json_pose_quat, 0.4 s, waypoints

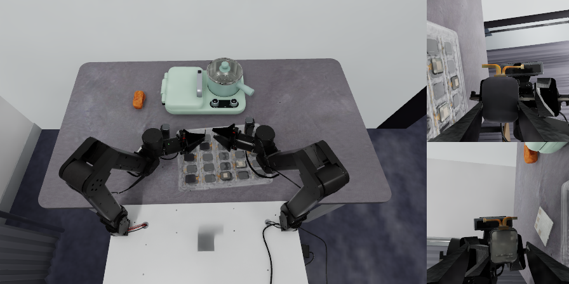R 296 -44 167, 37 93 -6, 6 -9 -99, 54. L 285 9 156, 33 -94 -9, -8 -12 99, 34. Camera -145 -11 916, 48 -3 -88, -3 -100 2
{"right": {"position": [0.296, -0.044, 0.167], "rotation": [0.667, -0.720, 0.108, -0.158], "gripper": 0.054}, "left": {"position": [0.285, 0.009, 0.156], "rotation": [0.659, 0.733, 0.079, 0.152], "gripper": 0.034}}

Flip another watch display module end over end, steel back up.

{"right": {"position": [0.301, -0.029, 0.173], "rotation": [0.689, -0.689, 0.164, -0.156], "gripper": 0.055}, "left": {"position": [0.290, 0.009, 0.172], "rotation": [0.688, 0.695, 0.147, 0.147], "gripper": 0.028}}
